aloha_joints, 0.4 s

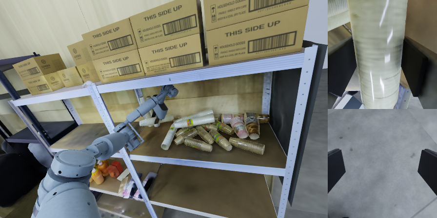R joints 114 -76 -88 -78 16 51 -6, 564 -420 -286, 57 -2 -82, 0 -100 3, 88. L joints -154 -42 119 -71 -22 114 16, 545 863 131, -19 52 -83, -21 -85 -48, 45. Base. Head 54 32. Camera 145 33 613, 47 78 -41, 77 -59 -24
[-2.692, -0.735, 2.085, -1.243, -0.380, 1.985, 0.278, 0.51, 1.994, -1.328, -1.529, -1.359, 0.274, 0.888, -0.113, 1.00, 0.000, 0.000, 0.000, 0.950, 0.560]

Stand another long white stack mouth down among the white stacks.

[-2.678, -0.717, 2.325, -1.308, -0.145, 1.963, 0.486, 0.48, 1.994, -1.328, -1.529, -1.359, 0.274, 0.888, -0.113, 0.99, 0.000, 0.000, 0.000, 0.949, 0.559]
